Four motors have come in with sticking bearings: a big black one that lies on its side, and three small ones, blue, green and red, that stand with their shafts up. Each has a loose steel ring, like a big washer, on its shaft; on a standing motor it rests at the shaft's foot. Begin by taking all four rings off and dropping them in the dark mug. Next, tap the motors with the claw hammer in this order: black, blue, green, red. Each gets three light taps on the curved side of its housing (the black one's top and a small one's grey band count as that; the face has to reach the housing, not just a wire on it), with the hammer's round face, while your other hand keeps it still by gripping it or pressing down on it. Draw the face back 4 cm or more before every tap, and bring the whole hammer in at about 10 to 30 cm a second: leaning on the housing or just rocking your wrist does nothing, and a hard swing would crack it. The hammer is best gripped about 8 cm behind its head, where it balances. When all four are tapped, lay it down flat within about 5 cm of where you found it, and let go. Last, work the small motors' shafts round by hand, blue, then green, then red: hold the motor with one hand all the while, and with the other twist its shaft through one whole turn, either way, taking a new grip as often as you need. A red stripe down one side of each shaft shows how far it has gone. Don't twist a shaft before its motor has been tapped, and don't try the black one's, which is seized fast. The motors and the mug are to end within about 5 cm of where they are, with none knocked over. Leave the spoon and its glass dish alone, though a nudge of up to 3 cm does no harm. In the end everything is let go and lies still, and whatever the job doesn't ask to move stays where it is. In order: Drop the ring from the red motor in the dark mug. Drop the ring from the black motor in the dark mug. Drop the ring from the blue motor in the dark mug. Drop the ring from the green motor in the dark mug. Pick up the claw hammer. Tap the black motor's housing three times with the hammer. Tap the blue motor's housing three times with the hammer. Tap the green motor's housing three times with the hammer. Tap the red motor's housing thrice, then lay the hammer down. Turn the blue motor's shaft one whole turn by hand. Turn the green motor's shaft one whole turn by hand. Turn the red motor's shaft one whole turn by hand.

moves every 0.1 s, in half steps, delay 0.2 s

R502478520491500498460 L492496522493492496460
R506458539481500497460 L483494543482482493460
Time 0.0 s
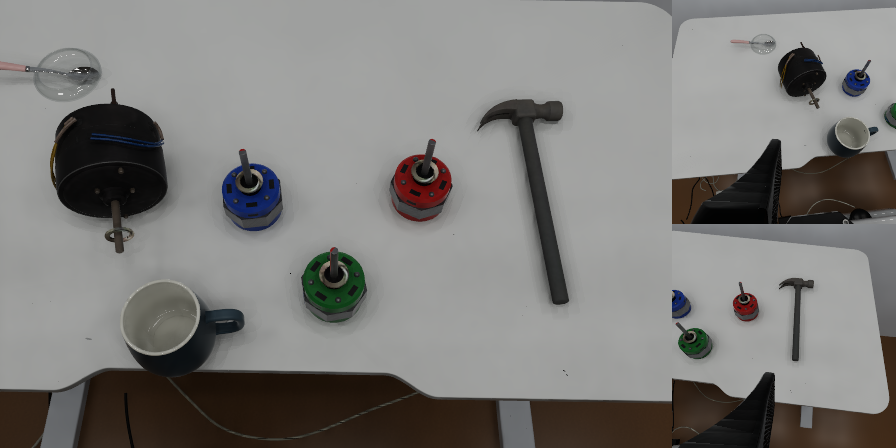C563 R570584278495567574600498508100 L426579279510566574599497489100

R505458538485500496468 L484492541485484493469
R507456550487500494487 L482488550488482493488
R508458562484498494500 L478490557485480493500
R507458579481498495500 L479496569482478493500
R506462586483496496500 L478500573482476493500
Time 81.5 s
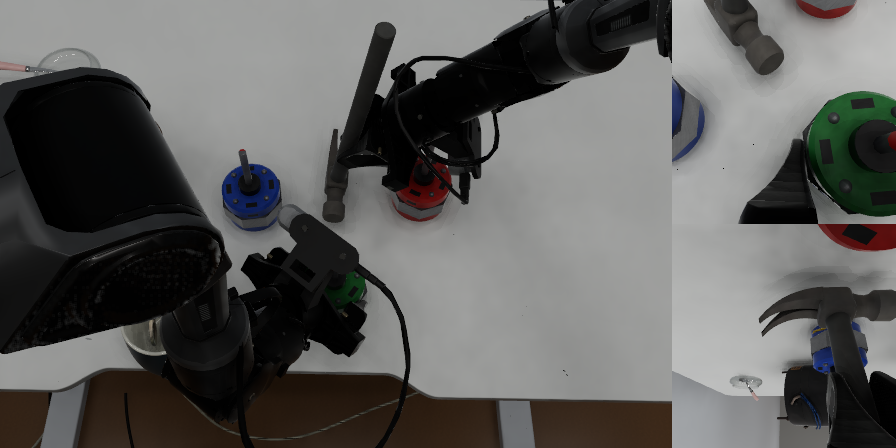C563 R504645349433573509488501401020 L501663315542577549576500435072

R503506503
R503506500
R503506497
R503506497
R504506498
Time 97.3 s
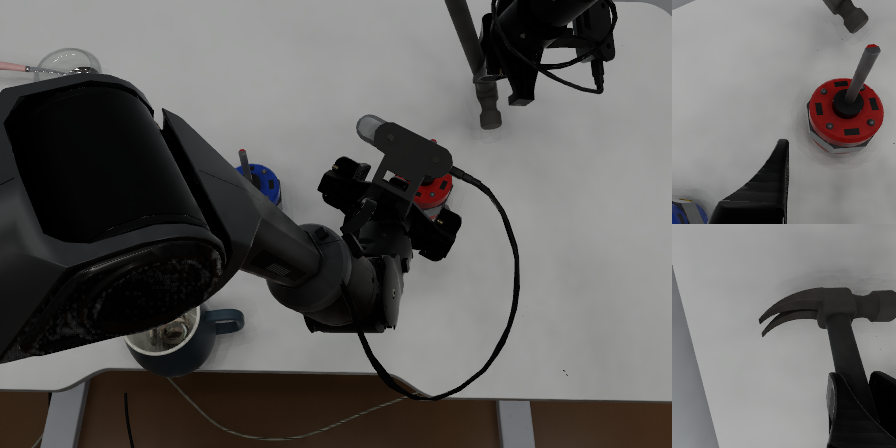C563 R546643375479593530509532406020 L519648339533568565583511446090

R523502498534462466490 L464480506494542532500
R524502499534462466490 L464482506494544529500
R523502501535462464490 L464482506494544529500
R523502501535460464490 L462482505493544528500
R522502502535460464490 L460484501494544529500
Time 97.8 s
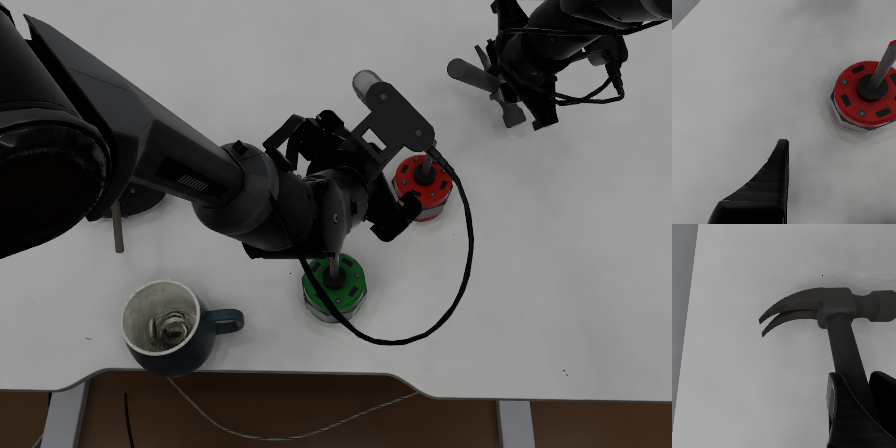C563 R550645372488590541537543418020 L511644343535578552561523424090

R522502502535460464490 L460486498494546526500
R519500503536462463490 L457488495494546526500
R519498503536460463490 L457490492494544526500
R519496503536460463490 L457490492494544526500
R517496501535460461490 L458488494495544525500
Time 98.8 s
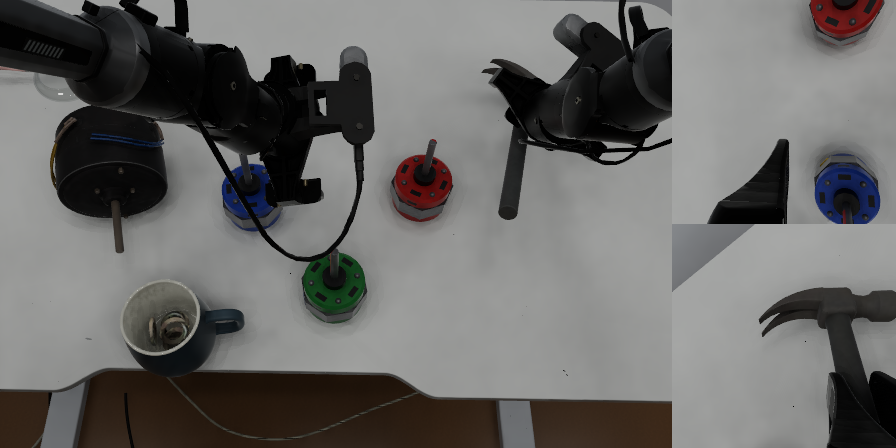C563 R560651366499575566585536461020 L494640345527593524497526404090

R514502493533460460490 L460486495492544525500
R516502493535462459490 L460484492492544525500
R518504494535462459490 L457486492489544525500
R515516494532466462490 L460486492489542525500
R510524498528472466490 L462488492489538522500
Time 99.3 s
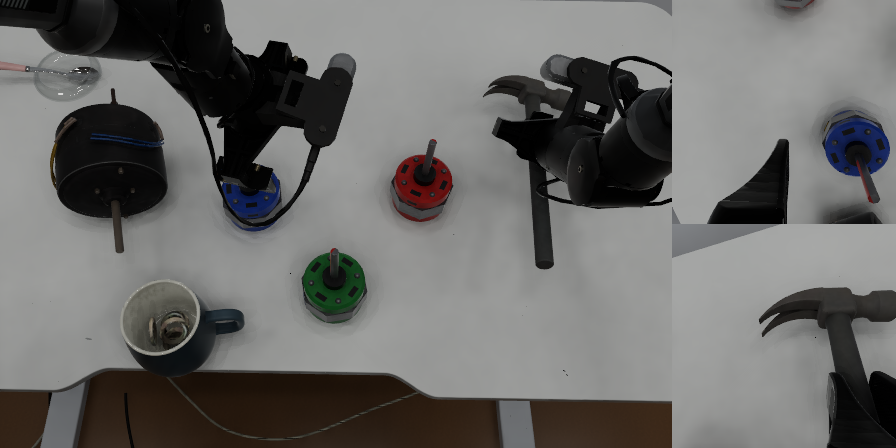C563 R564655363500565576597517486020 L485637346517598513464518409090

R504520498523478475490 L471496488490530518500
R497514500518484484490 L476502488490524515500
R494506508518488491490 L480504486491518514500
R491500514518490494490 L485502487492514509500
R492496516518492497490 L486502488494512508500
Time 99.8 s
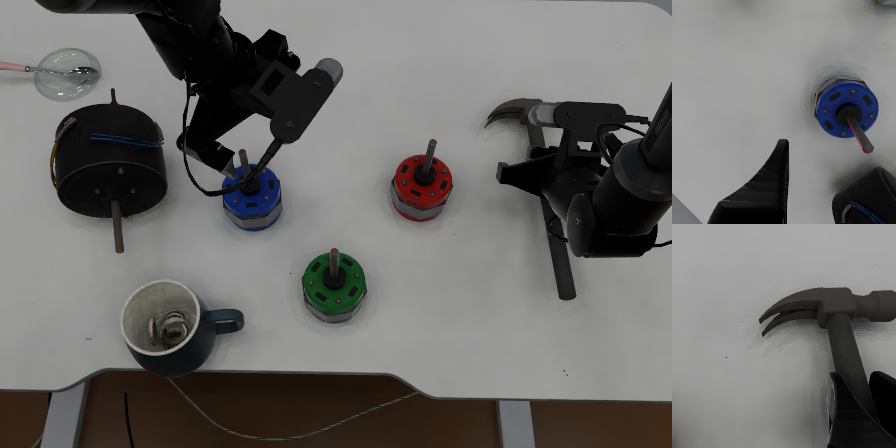C563 R566664360500562579600504497020 L480635347507600507444510418090

R492494516517492496490 L489504488494510508500
R493496512515492497490 L491504489494510508500
R492500509514492496490 L491504489494510508500
R492504504513492497490 L491504489492510506500
R493502502510492498490 L493504489493506505500
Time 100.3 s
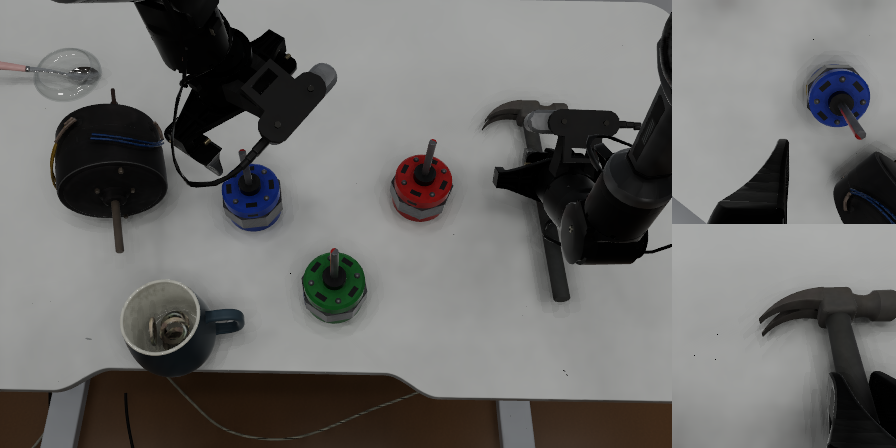C563 R566666362500559581600504498020 L477634347503600504438505422090

R493498499507494498490 L496504489495502503500
R493498496507494498490 L497506487
R493498496507494498490 L499506489
R493496496507494498490 L500506487
R493496496507494498490 L502504488
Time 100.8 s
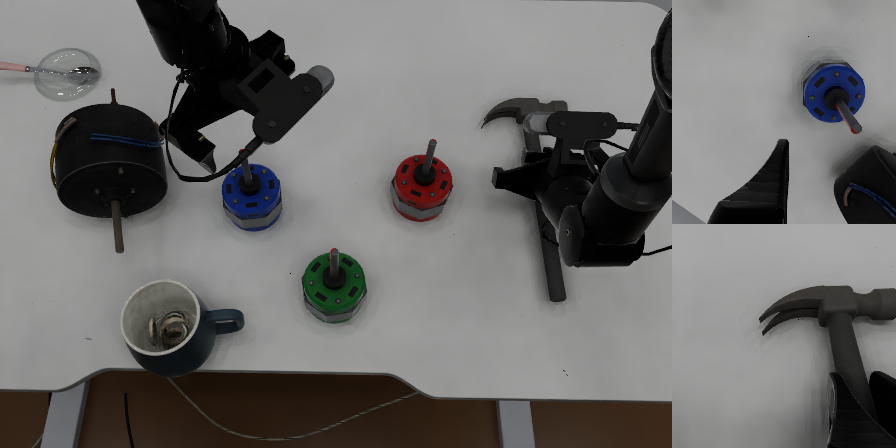C563 R566667363500558582600504498020 L476634347501600503436503423090

R493496496507494498490 L501504490
R494496498504494498490 L502504491
R494496498 L502504494
R498496499 L502502494
L503500497
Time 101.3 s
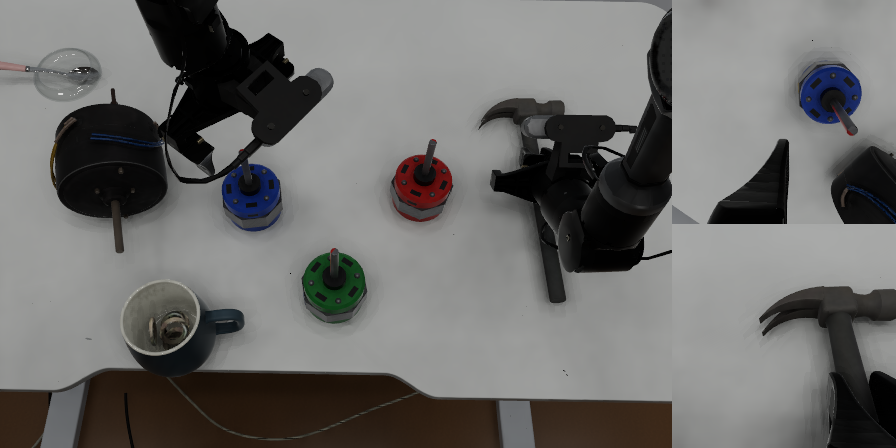C563 R565667362498556583600503501020 L476635346500600502436502423090

hold
hold
hold
R502496501503502500520 L502500501501500498460
R502496501503502500520 L500500500501500498460
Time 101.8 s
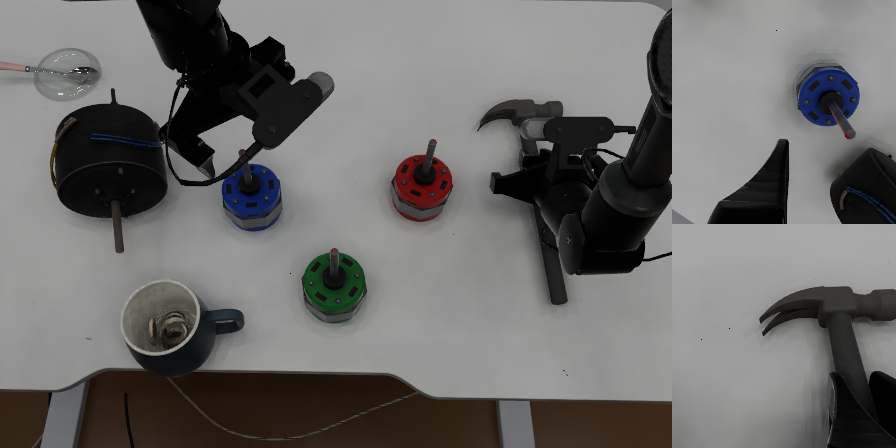C563 R565667362497556583600503501020 L476635345500600502436501424090

R501466498500502500517 L502500501501500498460
R503460481490502499500 L500498503501500498478
R502454470484502500500 L502496504501500498491
R503476466483502499500 L500496503
R503488466482502500500 L499496504
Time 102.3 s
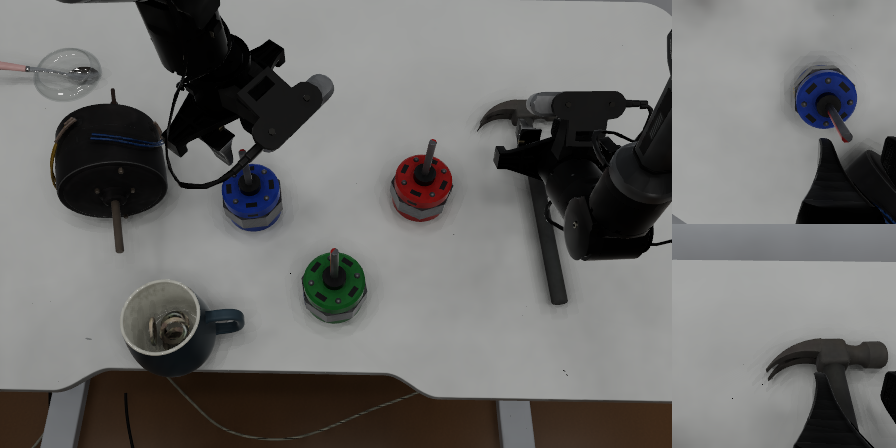C563 R565653366497547588600503502039 L476635344500600501436501423036

R503496466482502500500 L499498504
R503498469482502500500 L499498504
R503504469482502500500 L500498503
R503510469482502500500 L500498503
R503516469482502500500
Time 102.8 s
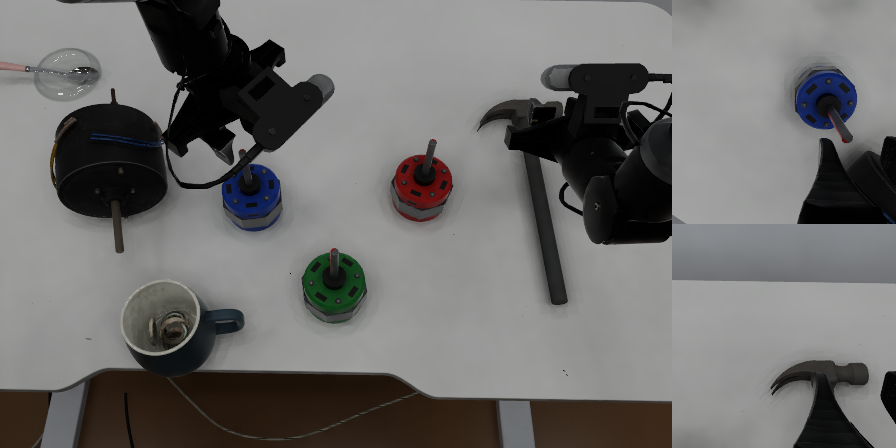C563 R565643365497548588600503502039 L476635344500600501436501423036

R504520470482502500500
R503522471482502500500
R503522471482502500500
R505522473483502499500
R505528473483502499500
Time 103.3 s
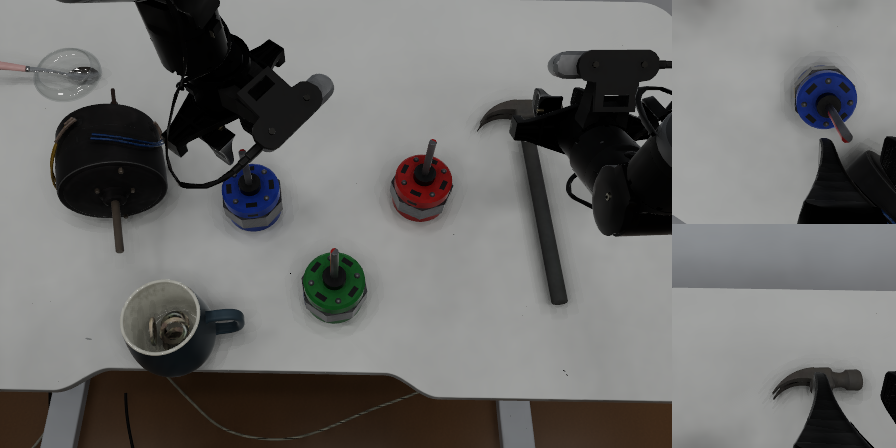C563 R565639364496548588600503502039 L476635344500600501436501423036

R505534473482502500500
R505538473482502500500
R505538473482502500500
R505538473482502500500
R506538474482504500500
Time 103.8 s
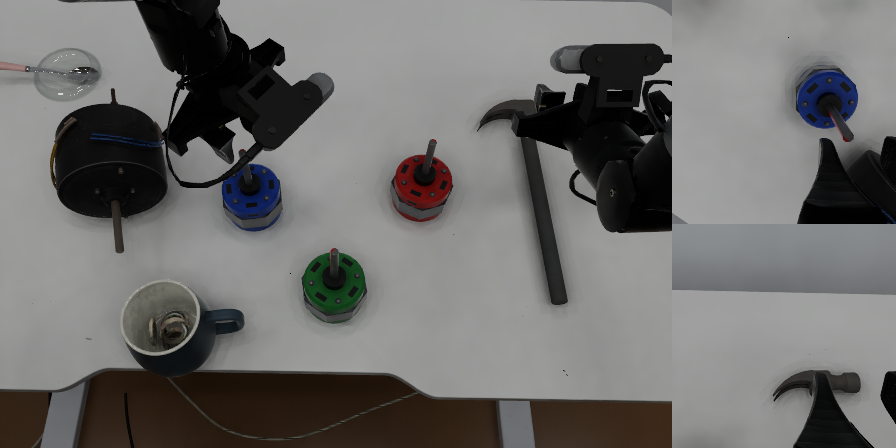C563 R565637364496548588600503503039 L476635345501600501436501423036

R504532480484502500500
R503522487490502499500
R502514491
R501508496
R500506497
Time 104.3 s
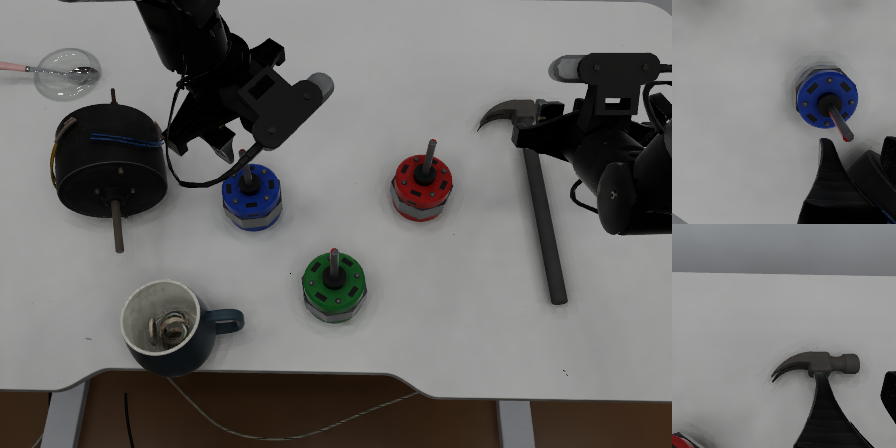C563 R565641361497554584600503502039 L476635345501600501436501423036

R498504499
hold
hold
hold
hold
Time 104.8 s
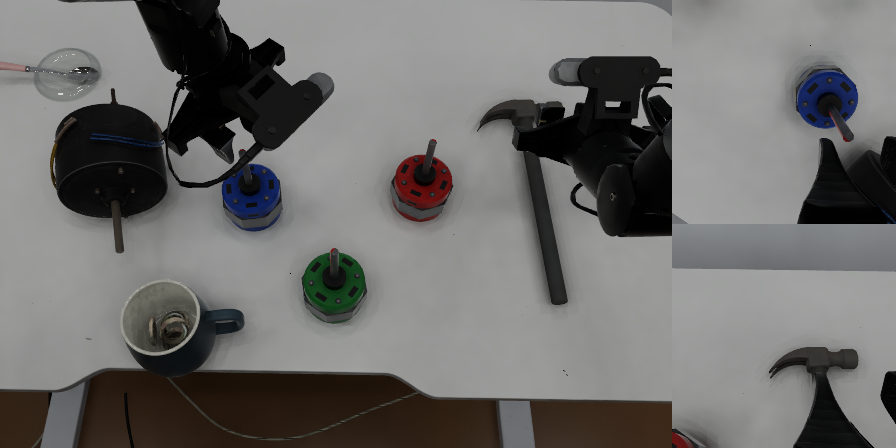C563 R565642361498555584600503501039 L476635345501600501436501423036

R475494495491506514540
R454488490481510526540
R437478489473516535540
R434470492472518539527
R434468494472522539515
R434468494472524539505
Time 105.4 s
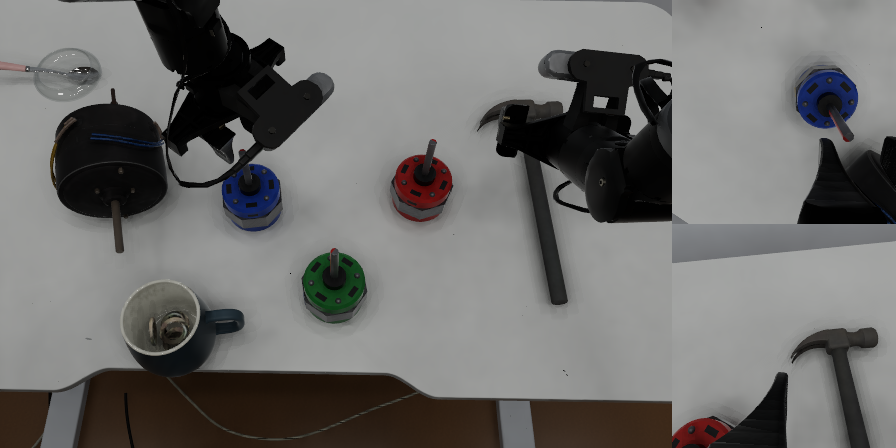C563 R557641357494565575598516493094 L476635345501600501436501423036

R435470493472524537500
R435470493472524537500
R435468493470524535500
R434466492470524535500
R434466492468524536500
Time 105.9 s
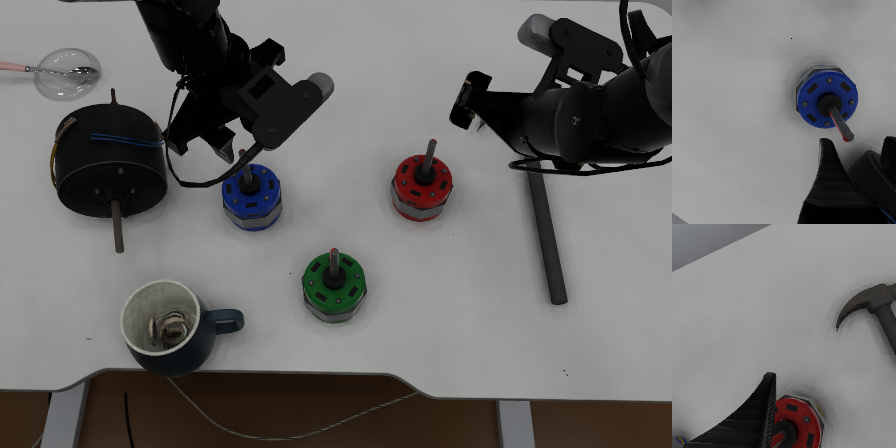C563 R545637354488578561589535472098 L476635345501600501436501423036

R435466490468524536500
R435468490468524536500
R435470490467524533500
R434472492467524533500
R431478492466524531500
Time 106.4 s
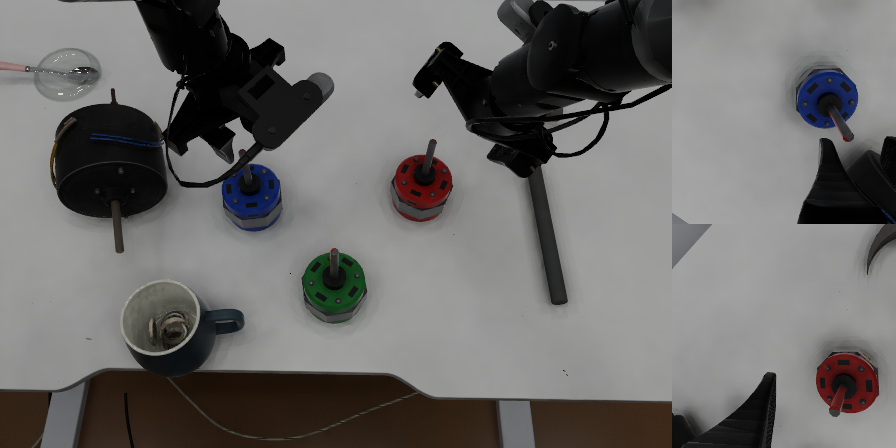C563 R532633351478587544573544448098 L476635345501600501436501423036

R430492493464524530500
R427502494463524529500
R424510497461524528500
R423514501460524529500
R420518506458522528500
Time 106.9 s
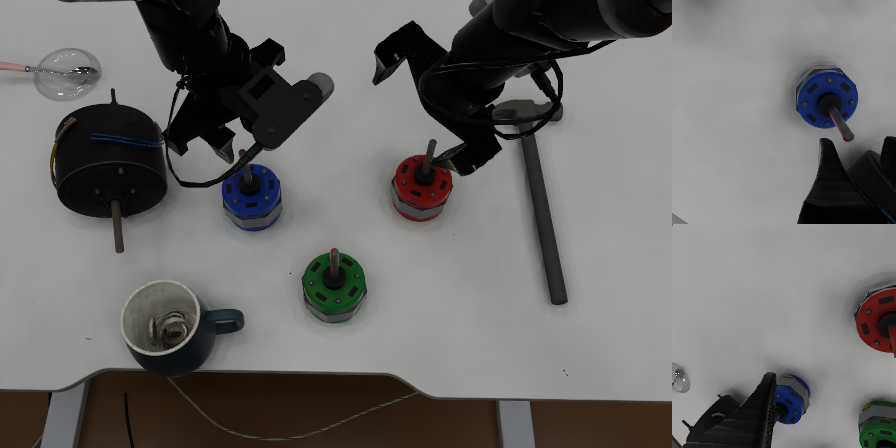C563 R518632350467590527554541427098 L476635345501600501436501423036

R418520507458522528500
R415522505457520527500
R417522503457520527500
R416522500457518524500
R416524498457516524500
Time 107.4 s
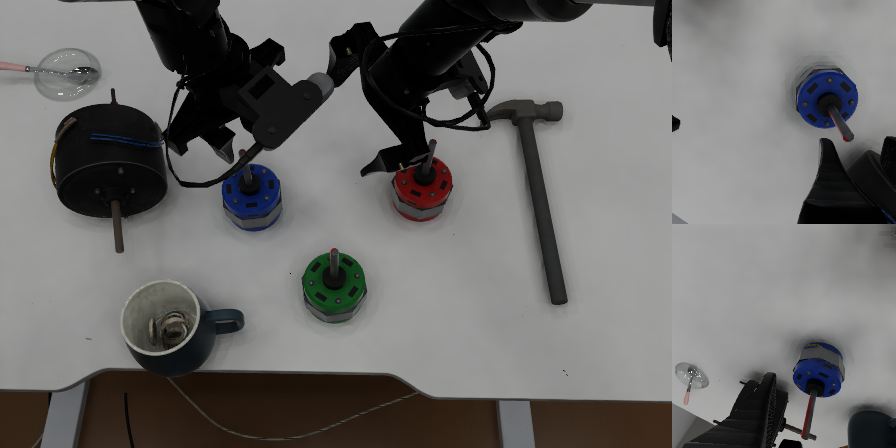C563 R502639352453588508535526410098 L476635345501600501436501423036

R443512497470510517500
R452516489476510516500
R459520487480512515500
R459522487482512516500
R472512490488508511500
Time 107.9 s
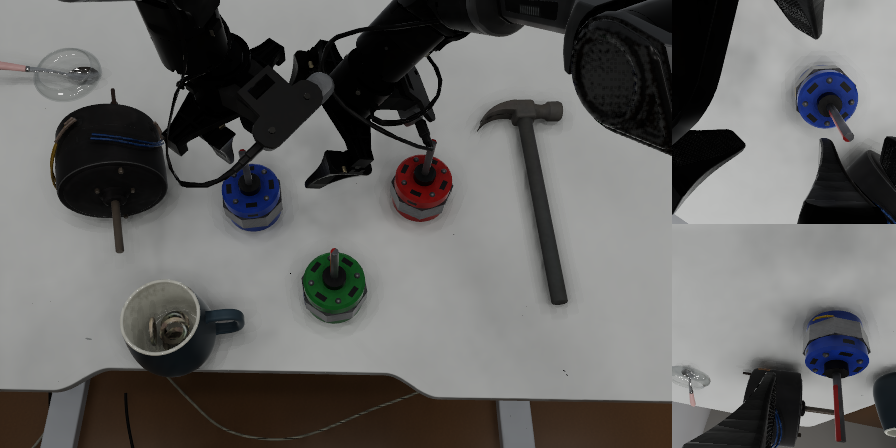C563 R490645351443582494524510403098 L476635345501600501436501423036

R481508492491508511500
R487508494493510512500
R489514491493510512500
R493518489492508509500
R495516493495508506500
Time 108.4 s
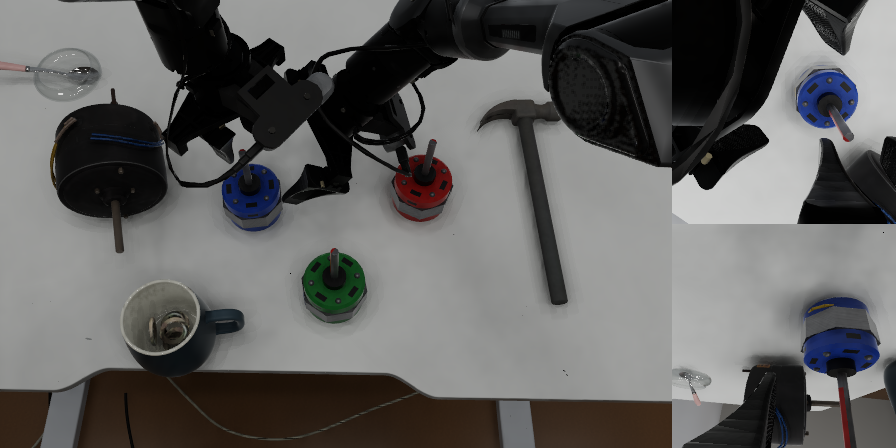C563 R486649348437577492517504402098 L476635345501600501436501423036

R497512495495508506500
R497512495495508506500
R497512495495506506500
R498508496496504505500
hold
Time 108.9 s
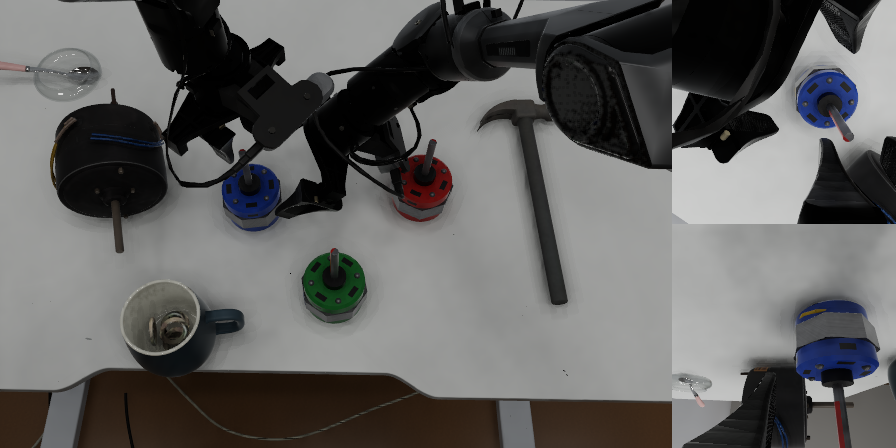C563 R485653346433574492513501401098 L476635345501600501436501423036

hold
hold
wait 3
R492516501 L500510500
R482534500 L500520500
R482530500 L500518500
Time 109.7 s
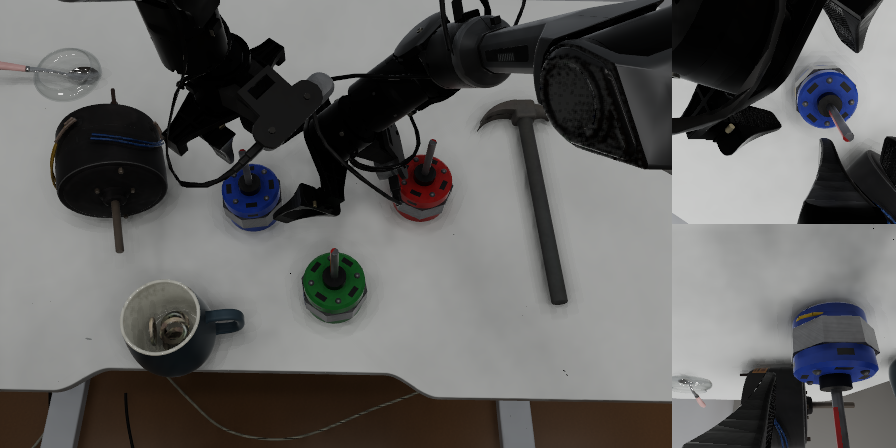C563 R484654345432573492512500401098 L476635345501600501436501423036

R477528502 L500526497
R473522504 L498532493
R471522504 L498534490495502503500
R478514505 L496528489495502503500
R480512502 L498526490
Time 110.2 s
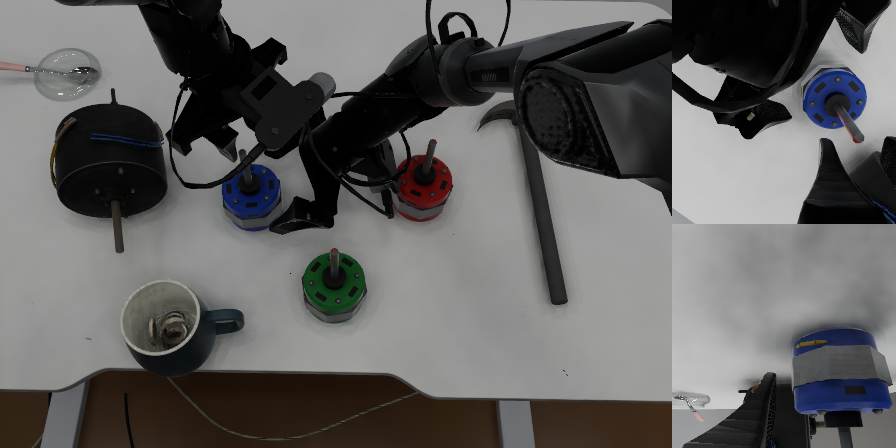C563 R482661345433573492511499401098 L477637346501600502436503423036

R482510503 L498524493
R481510505 L498524493
R481510505 L499524494
R482510503 L499522494
R482510503 L499524492
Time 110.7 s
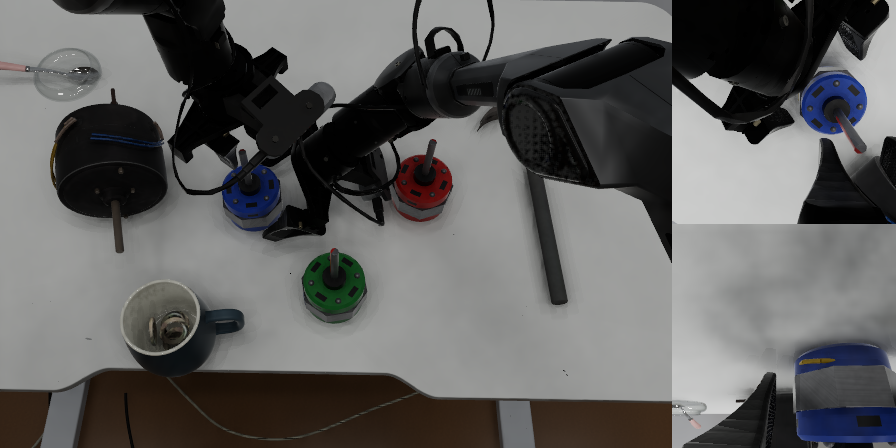C563 R480665345433573492511499401098 L477639346501600502436502423036

R483506502 L499522492
R486500504 L499518492
R489496504 L498518490
R489494504 L498516490
R489494504 L498516490
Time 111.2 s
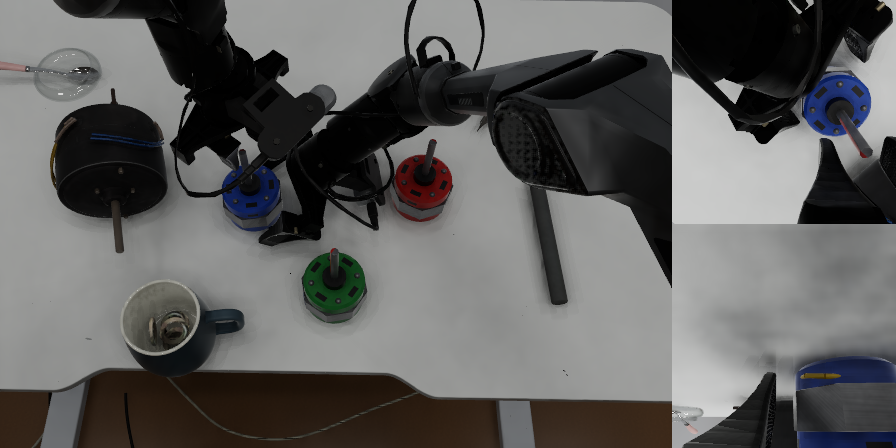C563 R479667345433573492512500401098 L477640346501600502436502423036

R491494505 L498516490
R492496504 L498514490
R496498502 L498508493
L501504496
hold
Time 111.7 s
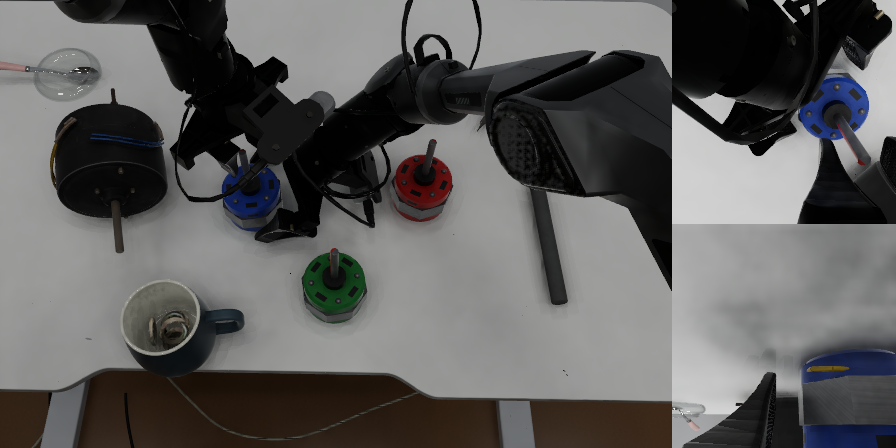C563 R478666345432573493511500401098 L476642345500600500436500423036

hold
R500500500500500500460 L503500500500500500465
R500500500500500500460 L501500498500500500465
R500500500500500500472 L500500500500500500480
R502500501500500500488 L500500500500500500494
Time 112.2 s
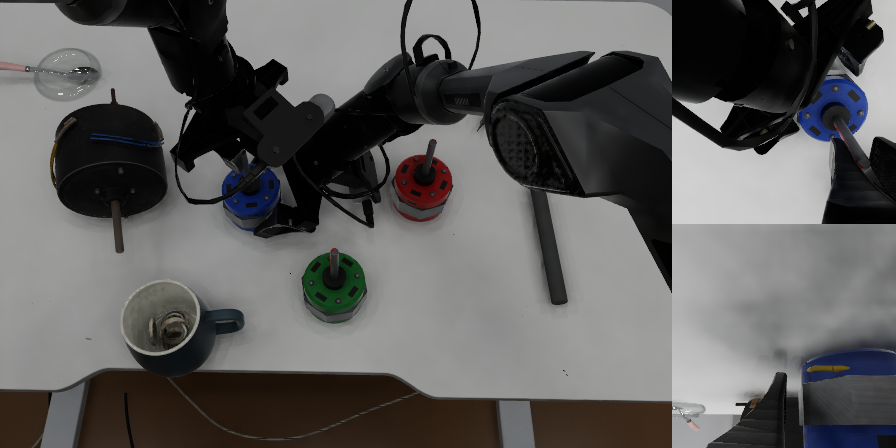C563 R478666345432573492512500401070 L477642345500600501436501424008

R502500501500500500488 L500500500500500500493
R500500503500500500488 L500500500500500500493
L500500500498454499493
L500500500498410499493
L500500500497376497493
L500500500497364497493
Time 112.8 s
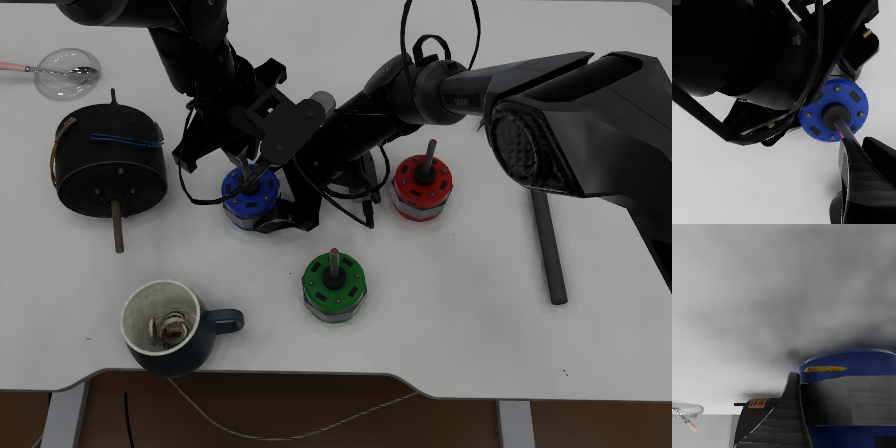C563 R478666345432573492512500401070 L477642345500600500451500413008

L501500498497362497493
L500500497498360499493
L500500497498360499493
L500500497498360499493
L500500500497362497493
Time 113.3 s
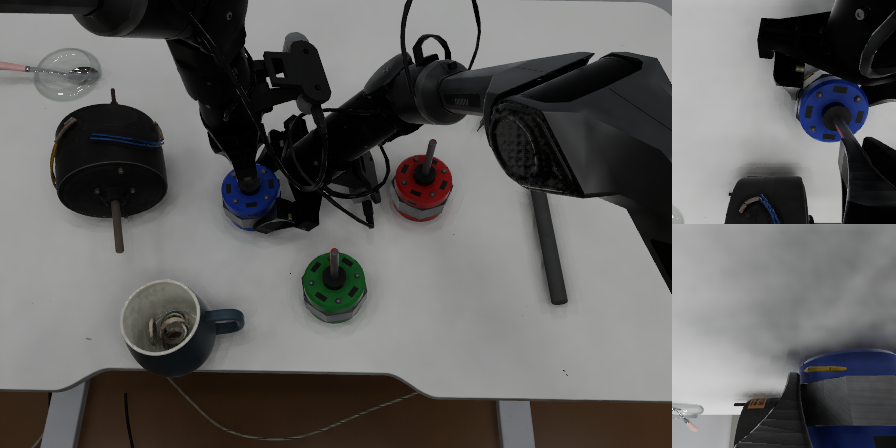C563 R478666345432573492512500401070 L477642345500600500543500410008

L500498500497362497493
L500500497497362497493
L500500497497360497493
L501500498497358497493
L501500498497358497493
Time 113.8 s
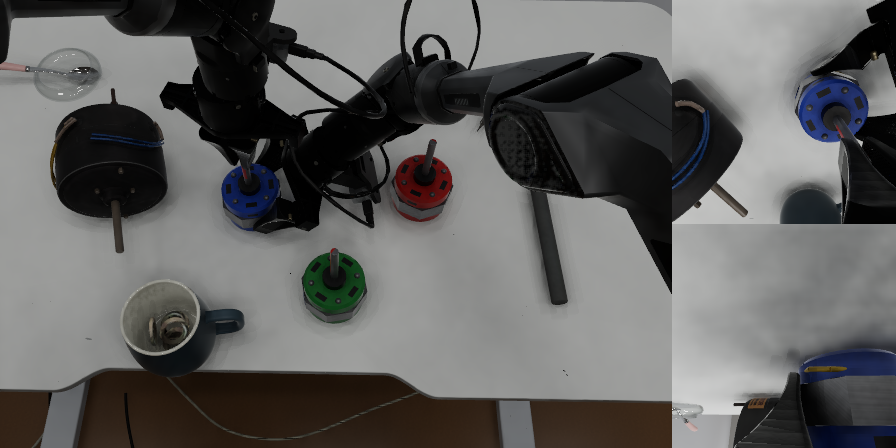C563 R478666345432573492512500401070 L477642345500600500599500483008

L501500498497360497494
L503500500497360497494
L502500501497358497494
L502500501498358496493
L502500501500402497494
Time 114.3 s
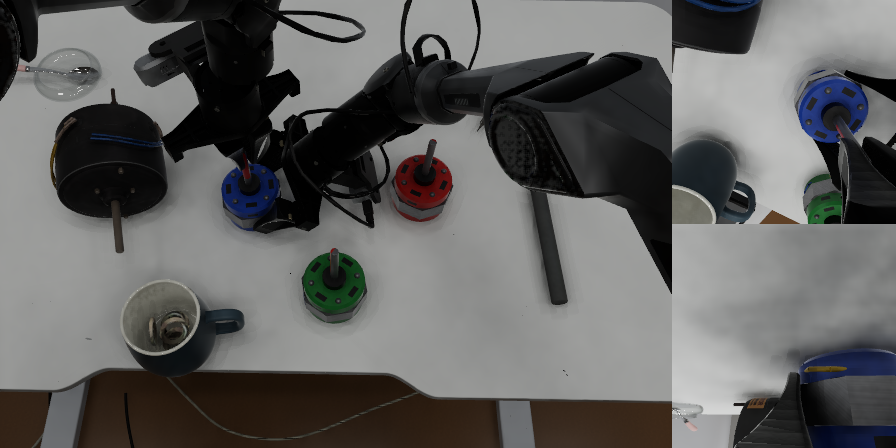C563 R478666345432573492512500401070 L476642345500600500570500572008

L503500503500448497494
L503500503500482500494
L503500503500492500494
L503500503500494500494
L503500503
